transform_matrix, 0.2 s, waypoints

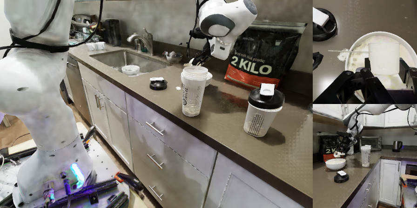R 661 25 126, 15 64 -76, 99 -4 17, 45. Camera -22 -468 387, 56 66 -51, 76 -65 -1
matrix: -0.078 0.985 0.153 0.661 0.770 -0.038 0.636 0.025 0.633 0.168 -0.756 0.126; gripper: 0.045

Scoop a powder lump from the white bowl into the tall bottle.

matrix: -0.064 0.986 0.156 0.650 0.775 -0.050 0.630 0.020 0.628 0.161 -0.761 0.136; gripper: 0.004
